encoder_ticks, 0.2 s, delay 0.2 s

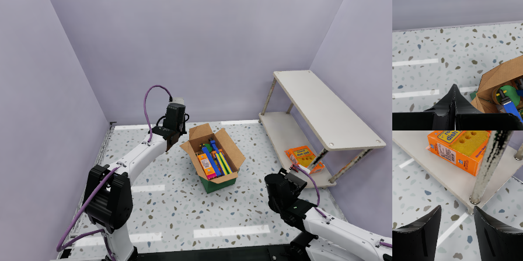R joints 29 54 15 4 70 33, 250 -343 120, 69 -69 -20, -70 -71 2, 45. L joints -27 105 89 -13 -20 -11, 497 117 224, 88 -6 -46, -6 -100 0, 0. Camera -89 68 812, 68 -4 -73, -6 -100 0
2382,2667,2223,2093,2844,2422,45,1744,3241,3058,1898,1816,1921,0

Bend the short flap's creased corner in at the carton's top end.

2369,2653,2238,2213,2655,2229,40,1705,3326,3156,1865,1766,1888,0
